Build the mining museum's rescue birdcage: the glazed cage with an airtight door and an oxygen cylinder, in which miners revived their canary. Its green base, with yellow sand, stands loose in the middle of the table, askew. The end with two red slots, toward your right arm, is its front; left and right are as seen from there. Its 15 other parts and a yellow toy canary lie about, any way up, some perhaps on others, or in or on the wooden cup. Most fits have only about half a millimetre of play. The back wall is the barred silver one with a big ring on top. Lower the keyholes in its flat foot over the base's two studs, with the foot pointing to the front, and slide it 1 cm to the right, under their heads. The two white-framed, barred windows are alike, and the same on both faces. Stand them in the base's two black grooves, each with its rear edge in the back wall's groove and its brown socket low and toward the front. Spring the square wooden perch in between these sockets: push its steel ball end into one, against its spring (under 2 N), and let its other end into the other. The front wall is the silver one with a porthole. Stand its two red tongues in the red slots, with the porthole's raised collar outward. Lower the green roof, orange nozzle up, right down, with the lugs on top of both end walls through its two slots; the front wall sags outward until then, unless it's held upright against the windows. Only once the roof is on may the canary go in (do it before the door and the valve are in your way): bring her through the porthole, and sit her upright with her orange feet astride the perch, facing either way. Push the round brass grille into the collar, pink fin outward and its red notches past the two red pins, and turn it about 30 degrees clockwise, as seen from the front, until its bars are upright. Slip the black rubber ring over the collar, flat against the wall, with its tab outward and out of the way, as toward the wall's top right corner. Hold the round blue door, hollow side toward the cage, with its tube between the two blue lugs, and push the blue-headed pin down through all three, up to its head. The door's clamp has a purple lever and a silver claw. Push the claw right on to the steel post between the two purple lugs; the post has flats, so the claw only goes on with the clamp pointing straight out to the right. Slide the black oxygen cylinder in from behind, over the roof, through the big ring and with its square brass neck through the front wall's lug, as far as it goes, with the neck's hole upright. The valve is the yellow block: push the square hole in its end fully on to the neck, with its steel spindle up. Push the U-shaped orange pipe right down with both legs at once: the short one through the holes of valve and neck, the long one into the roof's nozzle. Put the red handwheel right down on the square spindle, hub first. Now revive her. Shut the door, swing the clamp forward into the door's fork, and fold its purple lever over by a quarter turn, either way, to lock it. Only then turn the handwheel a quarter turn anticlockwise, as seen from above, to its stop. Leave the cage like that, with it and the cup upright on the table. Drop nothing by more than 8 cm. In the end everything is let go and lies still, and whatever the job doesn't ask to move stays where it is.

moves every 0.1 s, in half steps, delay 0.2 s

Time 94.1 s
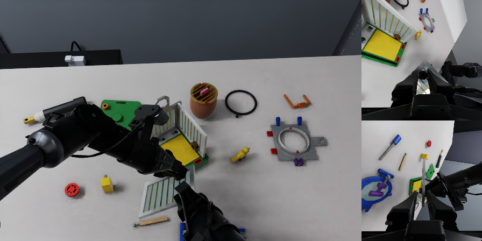C554 R501641304457560568455421541025 L500647322570571501562440450021

R495496510
R498494506
R500494506
R500496506
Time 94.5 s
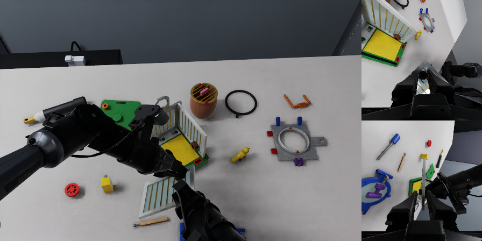C554 R500642305457560568455421542025 L500647322570571501562440450021

R500494506
R500496504
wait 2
R500500502500502500475
R500500500500500500475
